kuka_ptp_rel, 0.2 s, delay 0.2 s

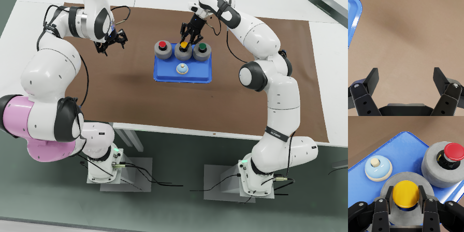R joints 14 54 17 -51 23 89 -114, 584 23 111, -49 43 -75, 66 75 0, 40. L joints 1 -23 -11 -134 -4 112 142, 434 357 212, 0 0 -100, -56 83 0, 84. Camera -214 19 1117, 35 2 -94, 9 -100 1

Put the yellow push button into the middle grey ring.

R: PTP_REL {A1 1.66, A2 5.94, A3 -0.16, A4 10.12, A5 -1.19, A6 -4.96, A7 3.10}
R: GRIP(0.0)
L: GRIP(84.7)
